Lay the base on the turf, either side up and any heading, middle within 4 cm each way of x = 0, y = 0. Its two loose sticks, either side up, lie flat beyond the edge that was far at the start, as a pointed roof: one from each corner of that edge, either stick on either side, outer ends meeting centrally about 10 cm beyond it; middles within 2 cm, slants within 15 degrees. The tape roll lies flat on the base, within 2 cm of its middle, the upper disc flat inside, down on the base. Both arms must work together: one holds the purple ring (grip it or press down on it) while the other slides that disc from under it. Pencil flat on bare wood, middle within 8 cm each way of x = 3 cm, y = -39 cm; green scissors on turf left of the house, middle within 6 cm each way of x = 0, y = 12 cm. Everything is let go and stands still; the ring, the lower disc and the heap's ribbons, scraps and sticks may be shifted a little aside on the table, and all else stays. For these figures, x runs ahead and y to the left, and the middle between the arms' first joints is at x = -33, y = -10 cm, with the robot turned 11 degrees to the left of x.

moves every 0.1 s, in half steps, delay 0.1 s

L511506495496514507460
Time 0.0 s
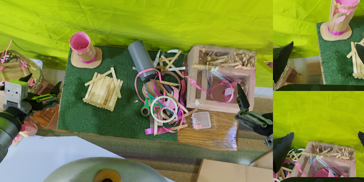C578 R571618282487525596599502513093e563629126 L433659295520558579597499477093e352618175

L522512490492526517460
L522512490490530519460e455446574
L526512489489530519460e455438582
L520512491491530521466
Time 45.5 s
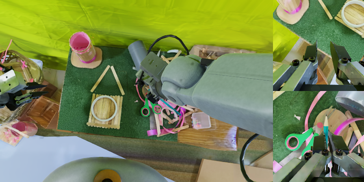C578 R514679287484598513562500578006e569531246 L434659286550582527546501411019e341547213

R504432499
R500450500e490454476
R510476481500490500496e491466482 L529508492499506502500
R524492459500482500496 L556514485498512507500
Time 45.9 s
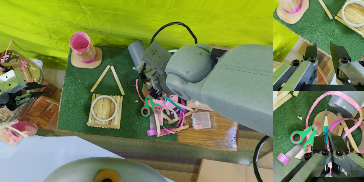C578 R515668287483598513560499580006e570522240 L436660285550583527546501411020e344545218

R529494451498480501496 L569514480498514507500
R527498445498478501496 L569516480498514507500
R529502445500476500496 L571518480498516507500
R530504441498478501495 L570516482500516506500
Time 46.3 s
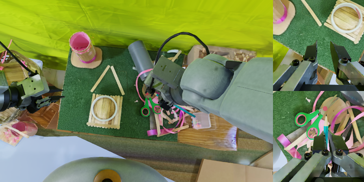C578 R521668279481598511548499588006e572519235 L448663282548585521538502407020e352540231

R531504443498478501495 L567516481498514507500e553500571
R533504444500476500496 L571516480498514507500
R533504444500476500496 L570516484500514506500
R538510447498480499495 L566518485498514507500
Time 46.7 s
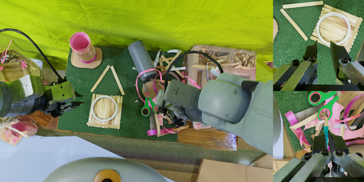C578 R528668267480598507529499596006e576517230 L464666278545588515527503404020e365539248

R543516450497484497495 L566518485498514507500
R544518454497486495496 L565516489500514506500
R549522458498490494496e527510483 L567516487500512506500
R556528463498492492495e533518483 L567516489498512507500
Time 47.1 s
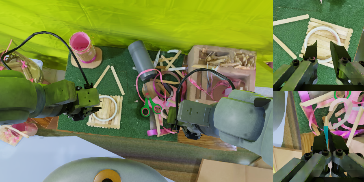C578 R537672258483598504518499598006e579516227 L478670274542590509517502402020e380540260

R559532464498494492495 L569516486498514507500
R553534466498492492495 L570516490500514506500
R550536469498494494495 L569516488500514506500e598496535
R544534472497494495495e531530492 L562516490500512506500e593492525
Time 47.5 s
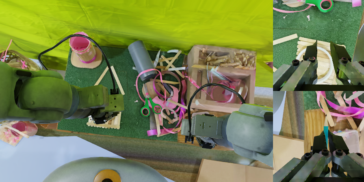C578 R548678252488599502513499599006e584520225 L492673271538593504507501400020e395541267

R531524484e534526487 L538510496499506504500
R511524495 L531508498499504504500
R502528499 L532508496499506504500
R500530500 L535506493501508502500
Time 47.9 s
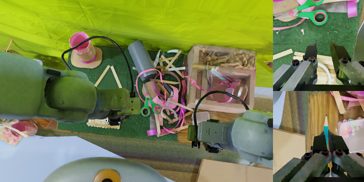C578 R553684250489599501511500599006e588525225 L499675269535594501502501400020e407541271

R500524500e520530499 L526506497
R501518502e525528493 L522506496499504502500
R498516501 L518506499
R498514501 L518504499
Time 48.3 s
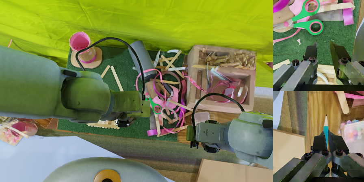C578 R553687250489599501511500599006e590529226 L504676268534594500499500400020e413542272

R500514500 L516504498501502502500
R501514502 L516504498501504502500
R501512502e514518496 L516504498
R499508502e513514493 L508502500
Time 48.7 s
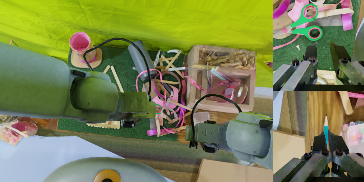C578 R553690250489599501511500599006e591532226 L506677268533595499497500400020e416543272

L504500501
hold
hold
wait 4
R500496500500500500514 L505516503
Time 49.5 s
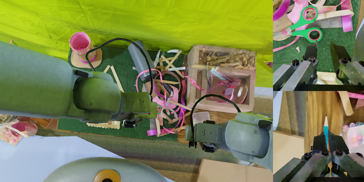C578 R553690250489599501511500599006e592533226 L507677268533595499497500400020e417544273

R500494500500500500511 L507534504500496500500
R500468500500500500508 L507542502500494500500
R501444498 L507538502
R500430506e512456441 L506528500
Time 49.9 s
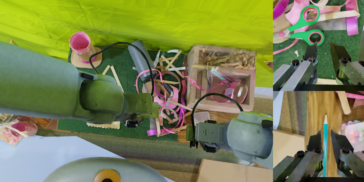C578 R553685250489599501511500599015e592529222 L509683268533594500500500400020e419548274

R498428509e515462436 L505522503e500528506
R495434512 L502516501e497526505
R498460507 L502508501
R499470504 L501506504
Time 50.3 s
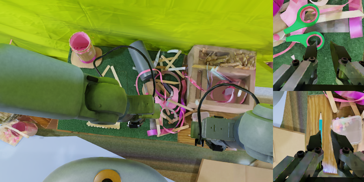C578 R553673252489599501511500599015e594522213 L510686268533594500500500400020e420552275

R501466502 L501508502
R500464506e510492466 L502510499
R499472502e514500467 L502508499
R495478505 L501508502
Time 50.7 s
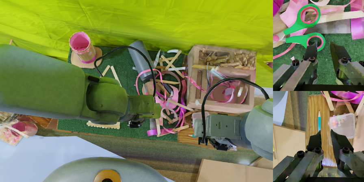C578 R553667252489599501512501599015e594519208 L510688268533594500500500400020e420553275

R495480505 L499506502
R497482503 L500506500
R499484502e508500482 L499506498
R499484502e510502481 L499506498e494512502
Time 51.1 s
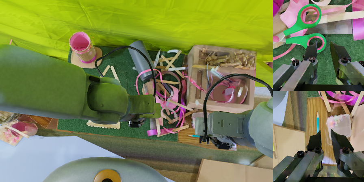C578 R553664253489599501511501599015e595519205 L510688268533594500500500400020e421554275

R497484503 L500506500e494512502
R497490503
R498496499
hold
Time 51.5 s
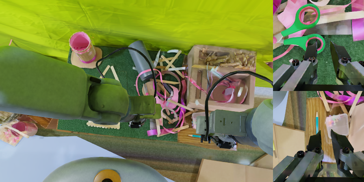C578 R553662254489599501511500599015e596519203 L511689268533594500500500400020e420555275

hold
L498500501500498500481
L498500501500498500481
L499500498500500500488
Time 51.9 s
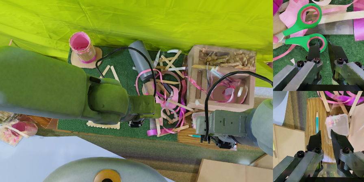C578 R553662254489599501511500599015e595519203 L510689269533594501500501400006e420556275

L499500496500500500495
L499500498500500500495
L499500498500500500495
hold
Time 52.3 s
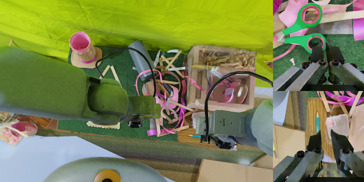C578 R553661254489599501511500599015e595519203 L510689268533594501500501400006e420555275

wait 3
R500500500500500500507 L501470498
R500500500500500500507 L502440493
R500500500500500500506 L507450496
L500456494
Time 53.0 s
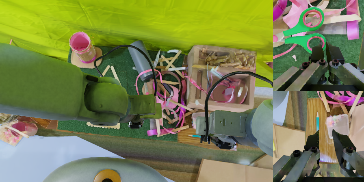C578 R553662254489599501511500599021e595519203 L511681267533594501500501400006e418550274

L492448492
L468460498501506502495
Re507508494 L439488497499510502495e467460486
Re509508494 L430504500499510504495e471464485
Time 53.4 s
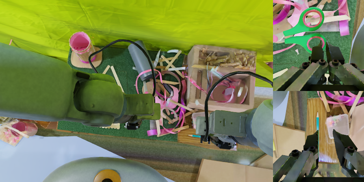C578 R553662253489599501511501599022e595519204 L505675266532595499497500400006e413544272

R483492523 L430504502499510504495
R468486543 L430504500499510504495
R465484555 L426506503501508504495
R466484552 L428506500501510502495
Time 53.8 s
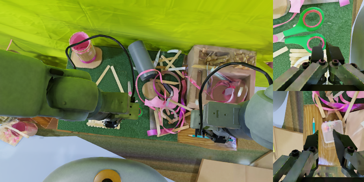C578 R547659260489599501511500599022e593519208 L491676267530595497490500401006e406538269

R466484552 L425506499499510502495
R466484552 L428506500499510504495e477472481
R468486554e464488544 L428506500499510504495e479472483
R471490555e462490545 L424506501499510504495
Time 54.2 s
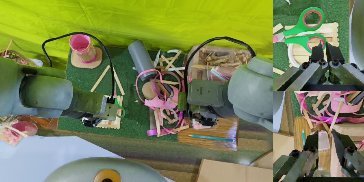C578 R540656269489599501512501599022e588518217 L476677267528596494482499402006e399534266

R473492556 L426506503499510504495
R478500559503504503500 L428506502499510504495
R484508564504506507500 L426506503501510502495
R487512563502508508500 L426506501501508502495
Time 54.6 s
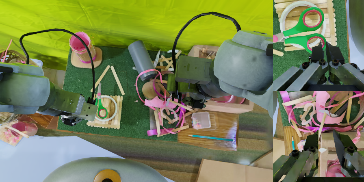C578 R535656280486599502513500599022e583519225 L461678267525596492474499403006e392531262

R488512565502508506500 L425506499499508504495
R488514567502508506500 L428506500499510504495e460498479
R488516565502506508500 L428506502499510504495e457500478
R490522565502506508500 L441516505499506502495
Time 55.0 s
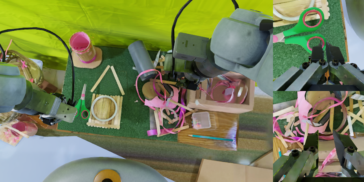C578 R532658291482598503518500598022e581523232 L448680267522597490468497405006e386530259

R493524560502508506500 L454522508501504502495
R495524551502506506500 L464522503501504502495
R498526533 L480522501
R505530517 L493520504
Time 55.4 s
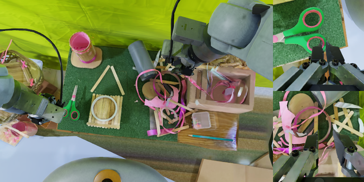C578 R530664302478597505521500598022e578530238 L440684267521597489465497406006e383532258

R505528511 L497518505
R504522509 L497514505
R503518510 L499512504
R502516508e507520504 L501510504
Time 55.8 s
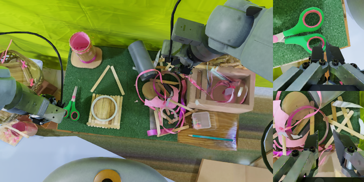C578 R530668304478597505521500598022e578533241 L439687267521597489465497406006e383534259

R504514507e509520504 L501510504
R504514507 L499510504
R504516507 L499510504
R503510505 L499506504
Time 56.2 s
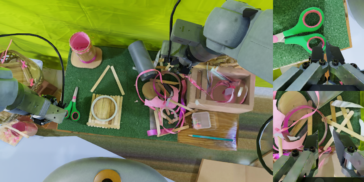C578 R530671305478597505521500598022e578536242 L439689267521597489465497406006e383536260

R503504503 L501502504
R503500503 L501500504
R503500503 L501500504
R503500503 L499500504
